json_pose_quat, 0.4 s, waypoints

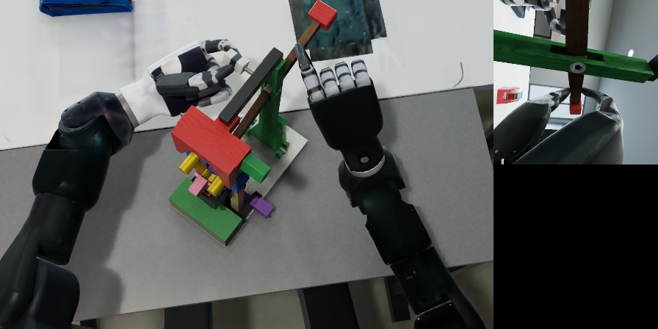R 545 -80 235, 95 30 12, -17 15 97, 16, tips 19 96 171, 20 132 188, 2 93 123, -16 98 125, -34 101 121. L 543 1 223, -20 -75 62, 80 -49 -34, 15, tips 11 95 168, 13 132 179, 20 94 118, 37 92 111, 53 94 119. Camera 182 26 1018, 27 -3 -96, -11 -99 0
{"right": {"position": [0.545, -0.080, 0.235], "rotation": [0.498, 0.336, 0.571, 0.559], "gripper": 0.016, "thumb": [0.019, 0.096, 0.171], "index": [0.020, 0.132, 0.188], "middle": [0.002, 0.093, 0.123], "ring": [-0.016, 0.098, 0.125], "little": [-0.034, 0.101, 0.121]}, "left": {"position": [0.543, 0.001, 0.223], "rotation": [0.376, 0.275, 0.335, -0.819], "gripper": 0.015, "thumb": [0.011, 0.095, 0.168], "index": [0.013, 0.132, 0.179], "middle": [0.020, 0.094, 0.118], "ring": [0.037, 0.092, 0.111], "little": [0.053, 0.094, 0.119]}}

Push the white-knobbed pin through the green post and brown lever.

{"right": {"position": [0.545, -0.079, 0.236], "rotation": [0.500, 0.333, 0.572, 0.558], "gripper": 0.000, "thumb": [0.019, 0.095, 0.171], "index": [0.020, 0.131, 0.188]}, "left": {"position": [0.536, -0.005, 0.221], "rotation": [0.369, 0.280, 0.332, -0.822], "gripper": 0.000, "thumb": [0.011, 0.094, 0.168]}}
